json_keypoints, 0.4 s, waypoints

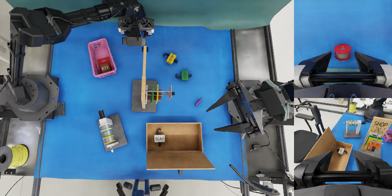R -92 -218 265, -33 86 -39, 94 35 0, 52. L 305 35 29, 1 0 -100, 1 100 0, 59. Camera -132 -15 771, 19 0 -98, 2 -100 1
{"right": {"points": [-52.9, -321.2, 311.0, -125.8, -230.4, 264.7, -58.3, -205.0, 264.4]}, "left": {"points": [303.9, 34.8, 149.5, 304.8, 74.5, 29.4, 304.3, -5.0, 29.5]}}

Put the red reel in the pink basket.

{"right": {"points": [-55.6, -315.3, 299.6, -127.3, -226.7, 247.8, -60.0, -201.4, 247.7]}, "left": {"points": [301.8, 33.8, 147.0, 302.6, 74.0, 27.2, 302.1, -5.7, 26.9]}}
